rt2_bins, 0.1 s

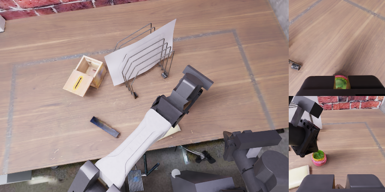R 211 -275 160, 88 -5 -48, -6 -100 0, 0. L 368 -194 85, 44 -53 -73, -77 -64 0, 0. Camera 166 -21 773, 33 -4 -94, -17 -99 -2

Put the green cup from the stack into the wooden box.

0 128 128 128 128 128 128 255 129 127 122 128 128 128 255
